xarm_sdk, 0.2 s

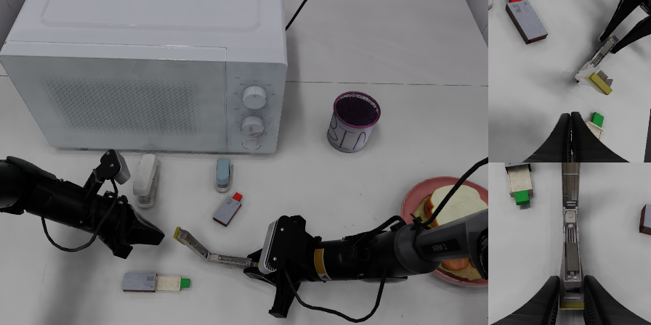R 259 -24 25, 18 72 -67, 97 -25 -1, 18. L 290 138 71, -3 -75 -66, -79 -38 48, 0. Camera 5 6 708, 56 -1 -83, 1 -100 2
right.set_servo_cartesian([259.2, -24.4, 24.6, -179.5, -47.9, 75.0])
right.set_gripper_position(155)
left.set_servo_cartesian([289.9, 138.4, 71.1, 144.0, -35.6, -41.1])
left.set_gripper_position(0)

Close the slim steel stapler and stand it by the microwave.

right.set_servo_cartesian([262.9, -15.0, 35.0, -180.2, -50.6, 76.1])
right.set_gripper_position(43)
left.set_servo_cartesian([288.2, 133.7, 73.6, 142.4, -36.2, -41.5])
